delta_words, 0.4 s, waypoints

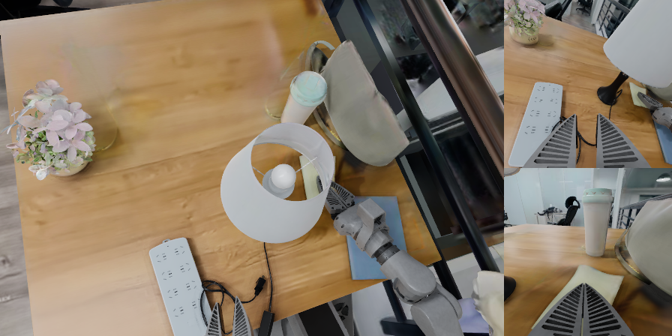R 315 855 291, -46 36 81, 87 1 50, 0. L 58 715 -28, 2 65 76, 90 -34 27, 33. Camera 878, 13 93 35, 99 -14 0

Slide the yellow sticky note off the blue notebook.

R left 20 away 45 ccw 3 L left 50 away 30 tipaway 3 ccw 4 tipleft 10 open 1
